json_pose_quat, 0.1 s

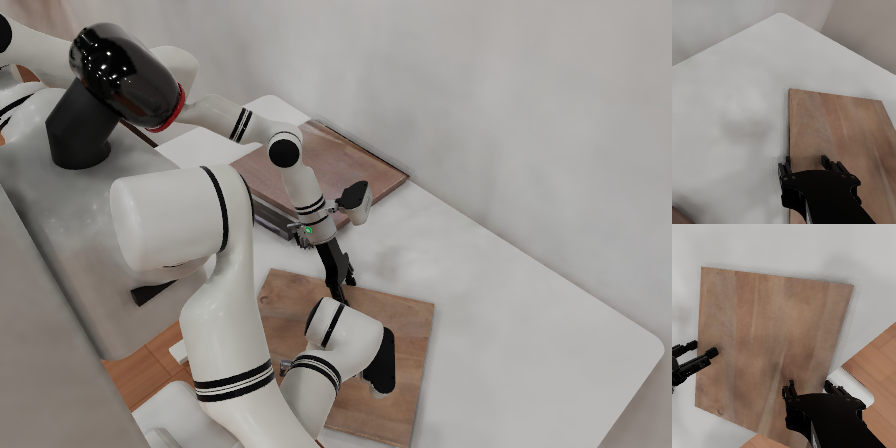R 115 -234 28, 4 26 -97, -76 -62 -20, 59. L 333 -130 28, 4 -42 -91, -85 -49 18, 59. Camera -174 -562 894, 52 47 -71, 68 -73 1
{"right": {"position": [0.115, -0.234, 0.028], "rotation": [0.126, -0.898, 0.420, 0.036], "gripper": 0.059}, "left": {"position": [0.333, -0.130, 0.028], "rotation": [0.175, 0.853, -0.476, 0.123], "gripper": 0.059}}

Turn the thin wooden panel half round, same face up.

{"right": {"position": [0.107, -0.238, 0.033], "rotation": [0.123, -0.900, 0.417, 0.040]}, "left": {"position": [0.340, -0.127, 0.034], "rotation": [0.171, 0.854, -0.476, 0.122]}}
